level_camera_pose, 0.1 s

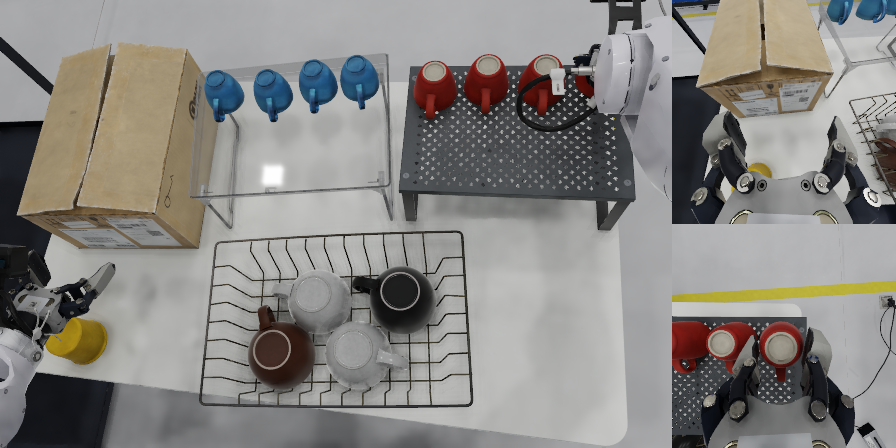R 248 689 491, 9 76 64, 99 0 -13, 56. L -512 704 256, 15 42 90, 99 0 -16, 106. Camera 887, -17 91 37, 98 18 0
R562672373509576564599500487056 L372676314515542590599500484106

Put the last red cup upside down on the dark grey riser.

R562679373509577564599499487032
